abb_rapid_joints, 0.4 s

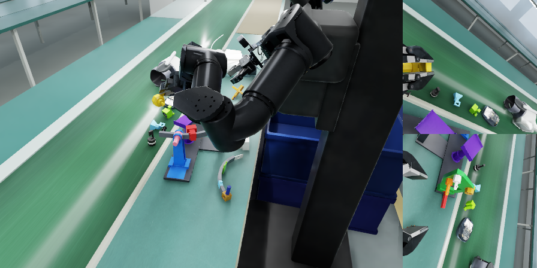R joints 105 -66 -48 -144 -57 2 -20, 258 -299 202, 72 26 -64, 34 -94 0, 77. L joints -44 57 -55 -144 60 65 33, 427 100 308, 77 -35 -53, -63 -55 -55, 16. Camera 52 989 788, 21 -79 -57, -97 -26 0
T_ROB_R: MoveAbsJ [104.8,-66.1,-48.2,-144.2,-56.8,1.9,-19.7], vmax, fine, tool0;
T_ROB_R: g_MoveTo 77.0;
T_ROB_L: MoveAbsJ [-43.7,56.7,-55.0,-144.3,59.8,65.0,32.9], vmax, fine, tool0;
T_ROB_L: g_MoveTo 16.0;

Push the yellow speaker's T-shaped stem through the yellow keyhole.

T_ROB_R: g_MoveTo 77.6;
T_ROB_L: MoveAbsJ [-45.5,47.8,-55.4,-146.1,62.9,70.0,32.5], vmax, fine, tool0;
T_ROB_L: g_MoveTo 0.0;
